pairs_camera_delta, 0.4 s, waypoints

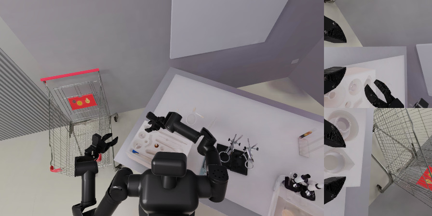R -118 156 1440, -59 22 78, 36 -79 50, 55. L -353 211 1268, 42 -35 83, 87 40 -27, 45. Camera 1478, -1 -53 -85

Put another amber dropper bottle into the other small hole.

R: position x=+7 y=-3 z=-8 rotation rx=+0.1 ry=-1.0 rz=-0.6 grip=+1 | L: position x=+0 y=+0 z=+0 grip=+1
